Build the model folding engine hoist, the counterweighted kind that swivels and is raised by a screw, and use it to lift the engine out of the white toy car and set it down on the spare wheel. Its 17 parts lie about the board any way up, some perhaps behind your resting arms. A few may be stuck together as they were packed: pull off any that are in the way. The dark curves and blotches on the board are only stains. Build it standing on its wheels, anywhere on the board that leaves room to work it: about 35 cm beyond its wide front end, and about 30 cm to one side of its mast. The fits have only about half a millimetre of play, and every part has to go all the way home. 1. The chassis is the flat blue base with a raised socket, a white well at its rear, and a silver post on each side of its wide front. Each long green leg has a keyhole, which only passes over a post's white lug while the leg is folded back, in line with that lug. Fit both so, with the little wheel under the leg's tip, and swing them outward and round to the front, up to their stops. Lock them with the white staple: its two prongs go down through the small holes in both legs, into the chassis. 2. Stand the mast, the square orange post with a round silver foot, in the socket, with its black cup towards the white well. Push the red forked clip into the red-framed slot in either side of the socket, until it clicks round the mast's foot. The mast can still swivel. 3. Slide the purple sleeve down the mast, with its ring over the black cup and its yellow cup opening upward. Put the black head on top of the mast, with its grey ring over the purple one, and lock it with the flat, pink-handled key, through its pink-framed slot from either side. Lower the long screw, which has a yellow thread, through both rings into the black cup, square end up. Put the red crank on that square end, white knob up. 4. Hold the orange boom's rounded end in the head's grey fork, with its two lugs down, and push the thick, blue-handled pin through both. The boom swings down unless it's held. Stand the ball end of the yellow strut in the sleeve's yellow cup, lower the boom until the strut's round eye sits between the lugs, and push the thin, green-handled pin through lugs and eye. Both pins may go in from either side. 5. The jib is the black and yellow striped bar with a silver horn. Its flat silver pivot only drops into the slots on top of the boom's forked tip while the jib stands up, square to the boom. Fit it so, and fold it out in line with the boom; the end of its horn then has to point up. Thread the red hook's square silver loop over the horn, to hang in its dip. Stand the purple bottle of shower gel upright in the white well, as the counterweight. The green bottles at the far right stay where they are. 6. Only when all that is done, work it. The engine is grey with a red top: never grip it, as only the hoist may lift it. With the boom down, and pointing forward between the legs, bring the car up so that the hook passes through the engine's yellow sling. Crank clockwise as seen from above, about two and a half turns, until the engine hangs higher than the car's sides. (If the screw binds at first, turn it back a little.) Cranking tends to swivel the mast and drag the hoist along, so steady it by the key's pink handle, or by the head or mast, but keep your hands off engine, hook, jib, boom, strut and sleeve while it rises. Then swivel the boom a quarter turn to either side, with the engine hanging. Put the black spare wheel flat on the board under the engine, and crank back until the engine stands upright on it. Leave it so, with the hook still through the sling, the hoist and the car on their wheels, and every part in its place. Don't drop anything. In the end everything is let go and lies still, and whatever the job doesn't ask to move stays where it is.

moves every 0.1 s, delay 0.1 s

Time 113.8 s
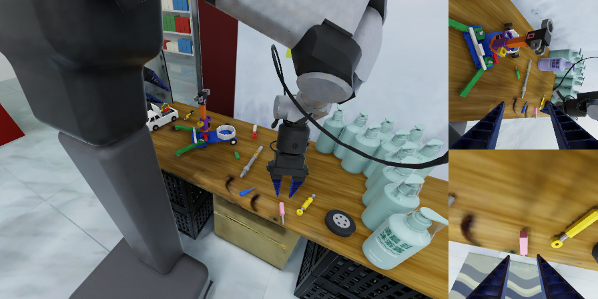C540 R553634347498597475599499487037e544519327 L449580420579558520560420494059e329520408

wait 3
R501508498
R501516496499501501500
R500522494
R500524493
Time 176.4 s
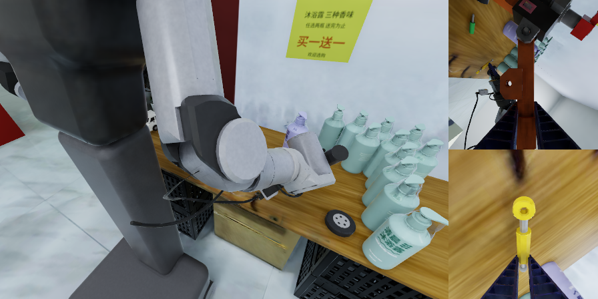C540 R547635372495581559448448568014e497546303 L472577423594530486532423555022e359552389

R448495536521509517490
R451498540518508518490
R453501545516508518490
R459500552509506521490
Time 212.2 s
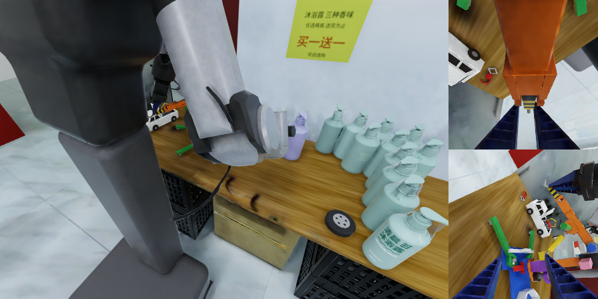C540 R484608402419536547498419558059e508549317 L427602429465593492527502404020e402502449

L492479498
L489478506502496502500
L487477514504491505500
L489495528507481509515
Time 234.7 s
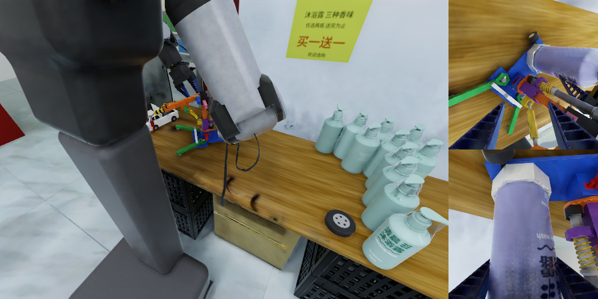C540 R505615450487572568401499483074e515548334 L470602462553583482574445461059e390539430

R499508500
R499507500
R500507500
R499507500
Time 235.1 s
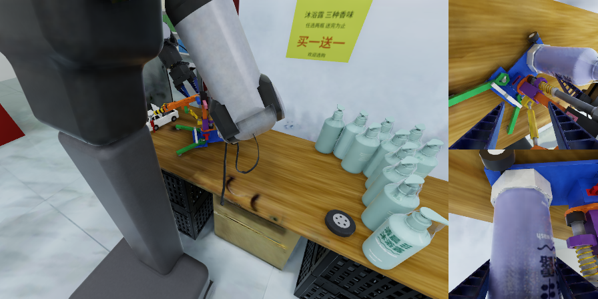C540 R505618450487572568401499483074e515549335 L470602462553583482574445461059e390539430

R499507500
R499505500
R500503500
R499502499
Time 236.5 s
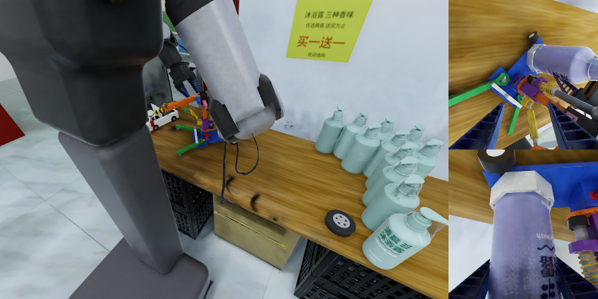C540 R505619450487572569401499483074e514549336 L470602462553583482574445461059e389540429

R500500500500500500525 L489502503497485502500
R501491490500500500521 L480505505494476503500
R504482478 L475505506492469504500
R507478473 L471506507491466505500
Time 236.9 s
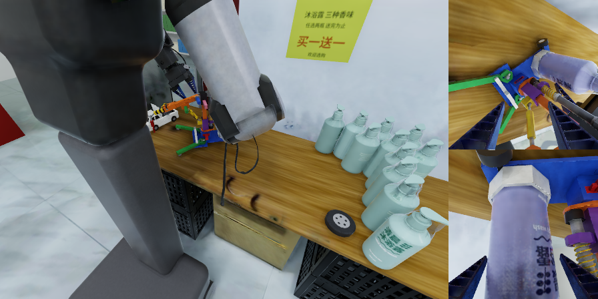C540 R505614447487571569402499483098e515548332 L463603463553585492585447494059e383544424

R505478475 L472505506492466505500
R504478472500500499493 L472505506492465505500
R505478469500500498493 L474505504491465504500
R514497464504500491464 L474504504491465504500
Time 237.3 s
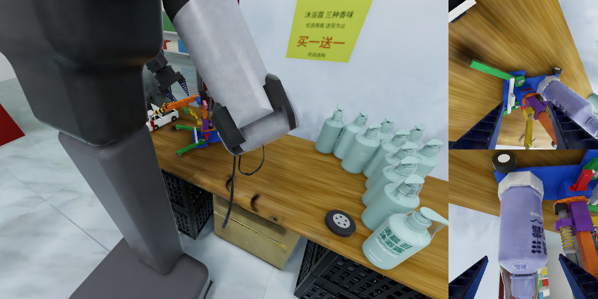C540 R507605437488571569402500483092e517545319 L451606466546588506578456545059e377549415

R523515461508500485467e482494458 L475504504491466505500
R539523481505500486481e497496484 L476504504491466505507
R555518508503501488500 L476504505491465504507
R550510519502500491500 L475505504491465504507e498502493
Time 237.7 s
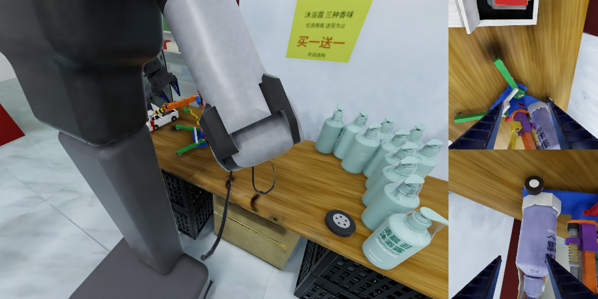C540 R522609432501564577404521483060e516543312 L441608468534593515546470583065e377552408

R533512513500500494500 L475505504491465505500e497500499
R516509506500500497500 L474505505491466506506
R505505500 L476504504490466505500
R501504497 L475504505491465505507
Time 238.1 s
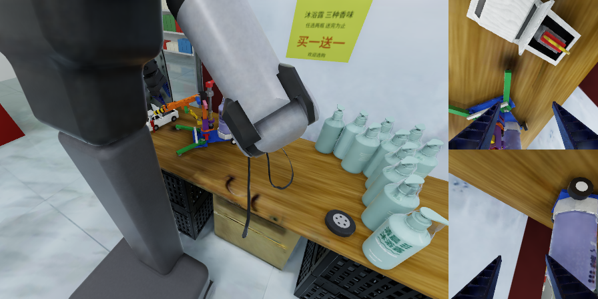C540 R530612436504563578405526484060e522542318 L429610470517598514492487599073e378552408

R501503497 L473505505491465505505e500497509
R501503497 L472506505490465505509e496495514
R501503497 L469506506490466506507
R501502498 L473507505491467505509
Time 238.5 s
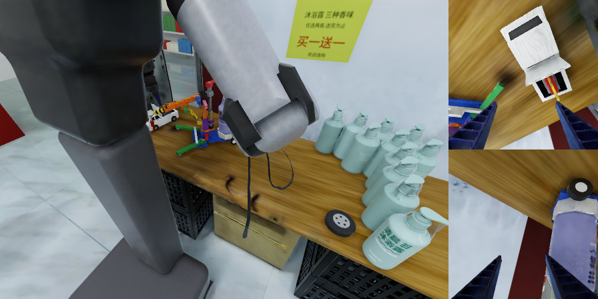C540 R530612436504563577405526484060e522542318 L419612471505600506449497586082e380551410

R501502499 L475509505491467505505
L483517503494478503500e496495511
L491523501497489502500e489496508
L493517499499496502500
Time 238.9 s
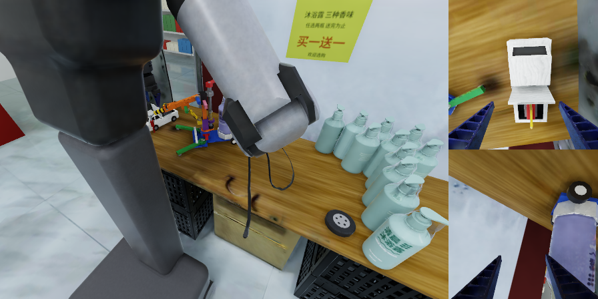C540 R530612435504564577405526484060e522542318 L412619472499600498423501564087e382550414

L497506499
hold
hold
L499509502
L498517502501501499500
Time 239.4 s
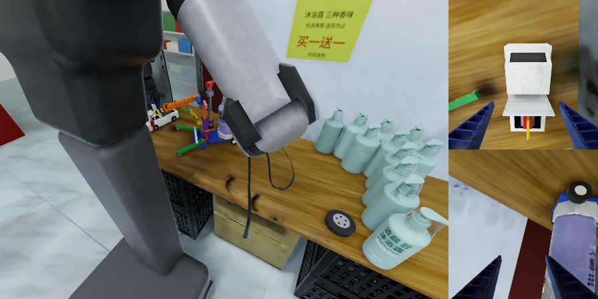C540 R530612435504564577405526484060e522542318 L412621472500600498423501564087e381550414

L498523500
L498527499
L499523498e495498503
L499516499e494497505
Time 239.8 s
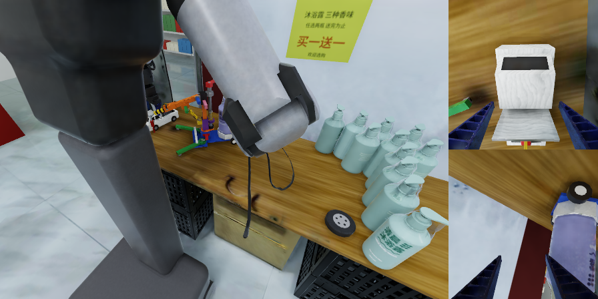C540 R530612435504564577405526484060e522542318 L411631472501600498423502564087e380550414

L498507502501500501460
L500502500500500500460
L500500501500500500460
L500500501501500500460
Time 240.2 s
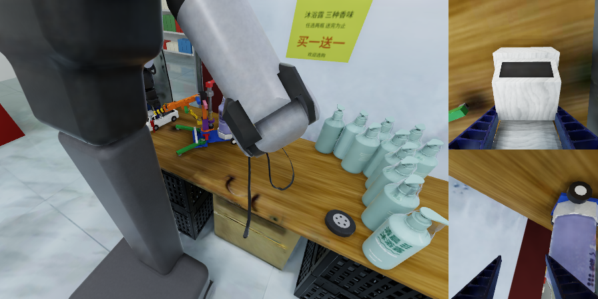C540 R530612435504564577405526484060e522542318 L411633472500600499423501564066e379549415

L500500501501500500460
L500499501500501500460
hold
hold
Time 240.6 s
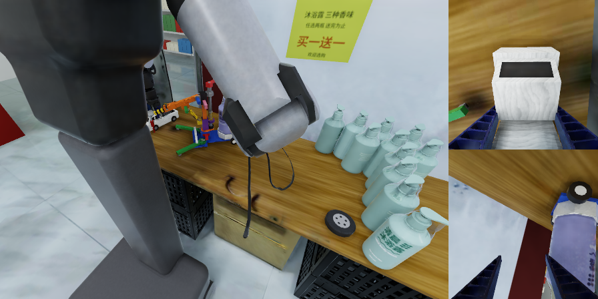C540 R530612435504564577405526484060e522541318 L411633472500600499424501565066e379549414

hold
hold
R488498495497500506500 L495497491500506500490
R475497490495501513500 L489493482500512500490
R456494484493502522500 L482495470500519500490
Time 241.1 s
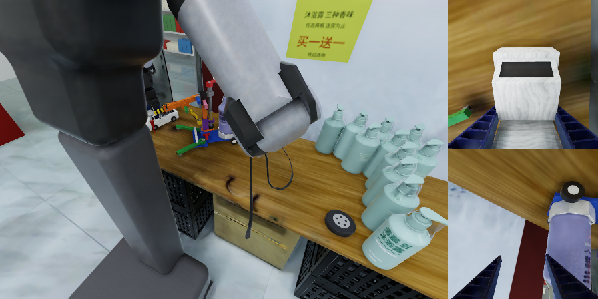C540 R526612433499567575403517483060e523541317 L409632468500600498430501571066e375550411

R445494478490503528500 L478498464501524500490
R439492476489502531500 L480500460500525500490
R437491475488502533500 L482500460500525500490
R436492474488502533500e490503490 L491499463500526499490
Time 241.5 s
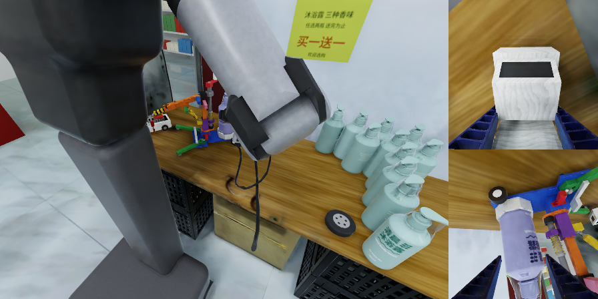C540 R502609424470571564405470489060e522539313 L400632453499600499459501591066e363551401

R435492474488502533500e483508490 L498499465500526499490
R439492476489503532500 L507500473501526499490
R443492478489503530500 L510500479501526499490
R455496482491502522500 L510500489501522498490
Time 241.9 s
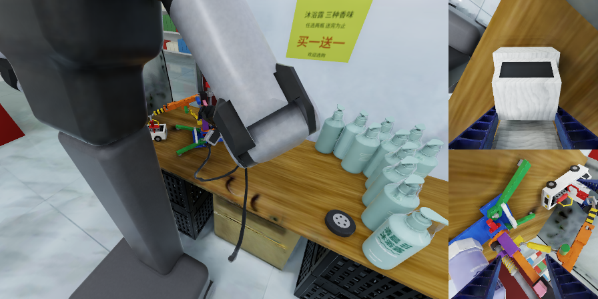C540 R476605414441560554429429501060e518541310 L401632441499600499497501600066e355549396

R468498486494502516500 L507500495500517498490
R484499493497501508500 L504499499500509499490
R495501496 L503499501
L502499502
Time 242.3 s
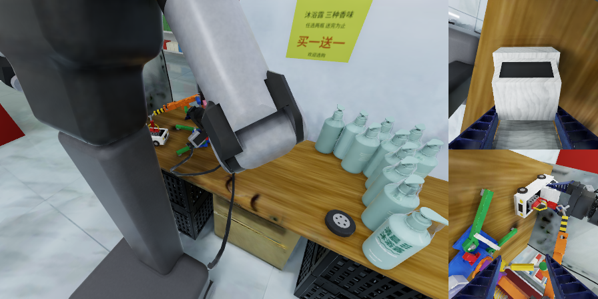C540 R468605410434555551439421506060e515542309 L403632439500600499512501599066e354548397

L502499501
L502499501
L502499501
L502499501
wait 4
L500501496
L501502493
L501503489
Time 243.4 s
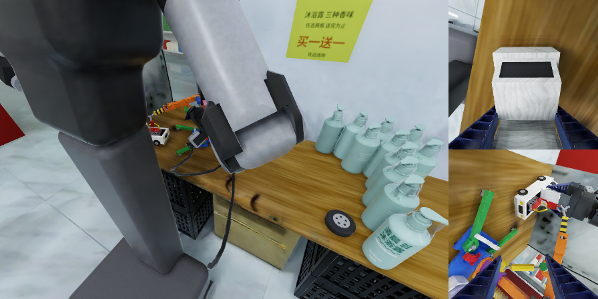C540 R468605410434555551439421506060e515542309 L403632439501600500512500599066e354548396

L501502488
L502501488
L502501488
L501502488
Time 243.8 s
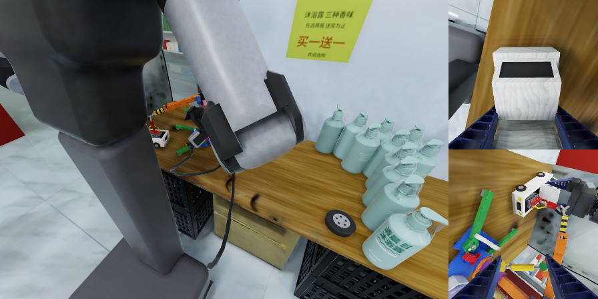C540 R468605410434555551439421506060e515542309 L405632434501600500512500599066e353549393

L501502488
L500501492
L500501496
L499501498
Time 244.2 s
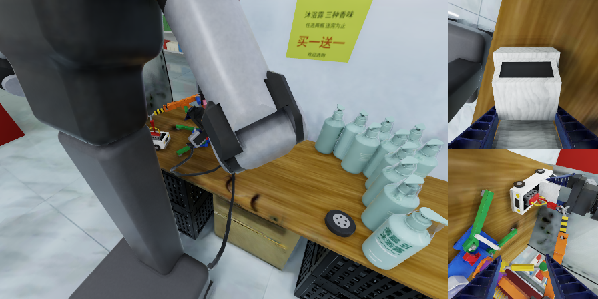C540 R468605410434555551439421506060e515542308 L405633432501600500513500599066e353549392

L499501498
L499501498
L499501499
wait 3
R506497502502504505500 L499500499500500500524
R512494505504507510500 L499500499500500500524
R522494506504513516488 L499488500500500500520
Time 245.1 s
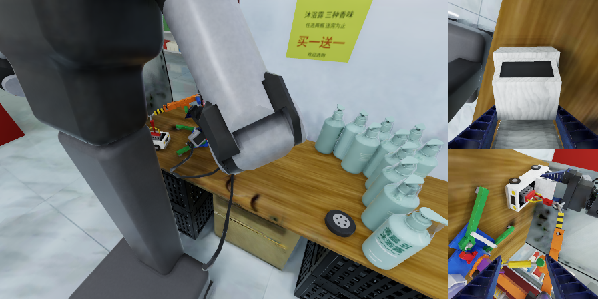C540 R471602412432544558449414506058e511544308 L405632432501600500512500599087e353549392

R529491509506517520488 L499477500
R534491509507519523475 L500470501
R536490510508520525481 L499469501
R533491512507519524490 L500472501
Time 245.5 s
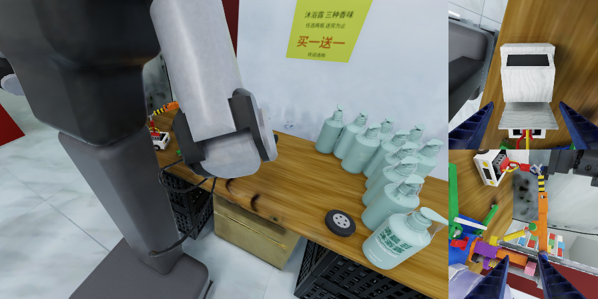C540 R482596415438517577478403504031e503548309 L405622431501600499512501599088e352548392

R529492514506517522500 L501475502
R513495519504511513500 L511466503498495492493
R500500521502506506500 L521455505495490486493e489491512
R496499513501502502500 L531454508493485478486e489492507
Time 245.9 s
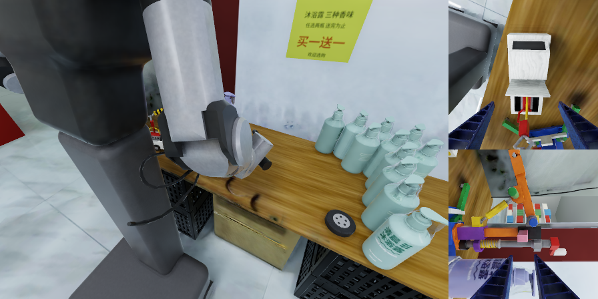C540 R488594422450500587500400500031e496551314 L410608431512599495504505600083e350547393

R499500504 L539458510492482473489
L546462509493481471483
L552464508494482471488e509509479
Re508498499 L557469504501490478480e517510488
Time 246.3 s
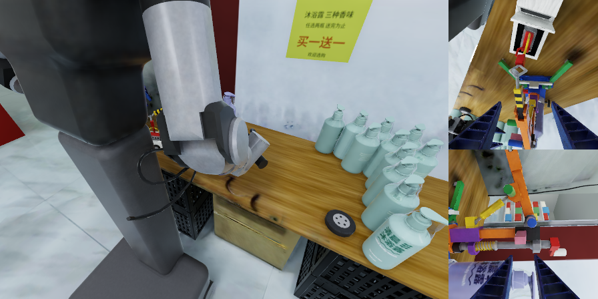C540 R488593423451500587500400500031e496552316 L430591434553585493484518597062e352548392

Re509498499 L558473502508497486486
R498501500 L564473499514507494489
L565475500519513500495
L563471509517519500500
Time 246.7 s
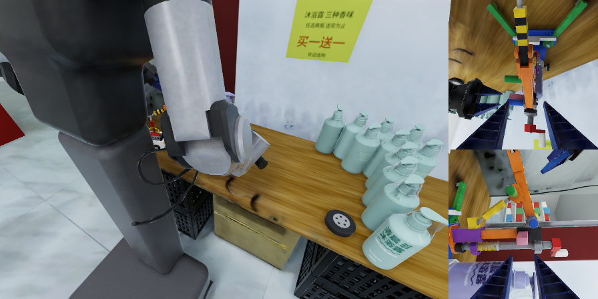C540 R488594423450500587500400500031e497552315 L458580436561579505494499600045e366551399

L558469517511522498500
L546467534503523496500
L537467541497524495500
L529471547495519496500
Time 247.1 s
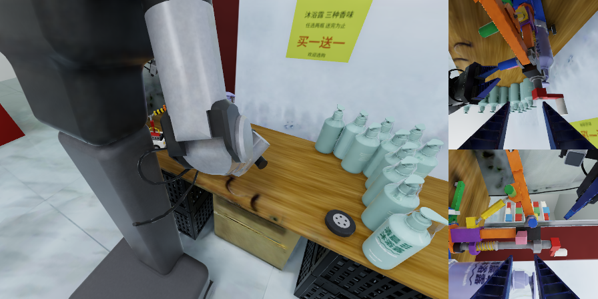C540 R488594423450500587500400500031e498551315 L475568446565575488525494597045e381546419

L527476540493517496500
Re506498500 L524490526494512497500e530464534
Re507498500 L523501516496507498500e524473521
R498501500 L512505506498504500500
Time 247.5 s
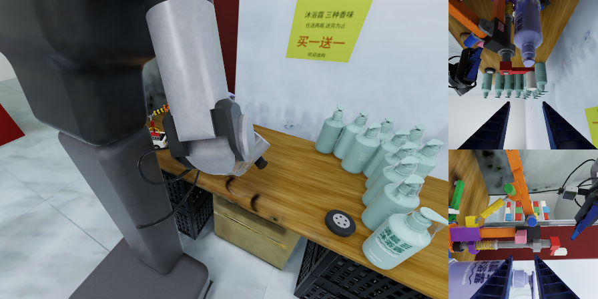C540 R488594423450500587500400500031e499551315 L486563457564571470543499590045e393533435

R499500500 L504500502
hold
hold
hold
